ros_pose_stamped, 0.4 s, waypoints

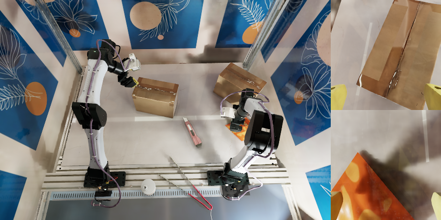R 305 -388 34, 13 0 -99, 96 -26 13, 91. L 455 144 256, 17 -66 -73, -99 -13 -11, 77. Camera -169 -5 998, 50 0 -87, -1 -100 -1
right_pose: {position: {x: 0.3054, y: -0.3880, z: 0.0341}, orientation: {x: 0.792, y: 0.607, z: 0.051, w: 0.042}}
right_gripper: {position: 0.0909}
left_pose: {position: {x: 0.4545, y: 0.1445, z: 0.2564}, orientation: {x: 0.688, y: -0.627, z: 0.305, w: 0.202}}
left_gripper: {position: 0.0770}

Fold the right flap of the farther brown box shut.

right_pose: {position: {x: 0.2944, y: -0.3676, z: 0.1503}, orientation: {x: 0.795, y: 0.600, z: 0.080, w: 0.039}}
right_gripper: {position: 0.0916}
left_pose: {position: {x: 0.4545, y: 0.1445, z: 0.2565}, orientation: {x: 0.688, y: -0.627, z: 0.305, w: 0.202}}
left_gripper: {position: 0.0779}
